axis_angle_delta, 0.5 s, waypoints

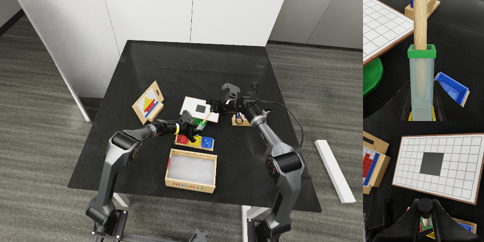R 487 -101 220, 49 42 -77, 4 -89 -46, 12. L 440 -39 95, 31 -82 -48, -90 -42 13, 21. Camera -137 33 999, 57 2 -82, 6 -100 2

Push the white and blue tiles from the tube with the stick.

right position: 1.7 5.4 -1.6; rotation: 0.57 0.80 0.19 1.3; gripper: 0.0
left position: 1.5 5.9 -1.8; rotation: 0.80 0.60 0.09 1.3; gripper: 0.0
